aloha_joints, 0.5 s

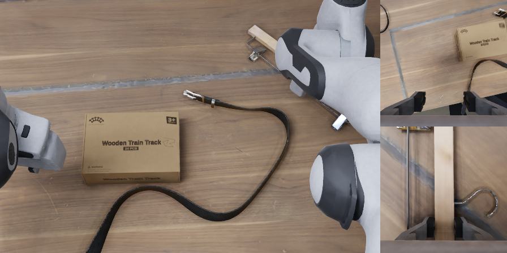R joints -9 64 1 -67 -1 130 -4, 743 -360 14, -1 0 -100, 65 -76 0, 26. L joints 11 0 -8 -139 0 139 62, 485 276 215, -1 0 -100, -23 -97 1, 58. Camera 41 2 1149, 47 -4 -88, -9 -100 0
[0.191, 0.007, -0.132, -2.422, 0.000, 2.426, 1.075, 0.75, -0.159, 1.111, 0.022, -1.168, -0.022, 2.275, -0.065, 0.34]

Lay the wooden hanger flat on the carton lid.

[0.191, 0.007, -0.132, -2.422, 0.000, 2.426, 1.075, 0.77, -0.160, 0.972, 0.024, -1.251, -0.021, 2.220, -0.065, 0.16]
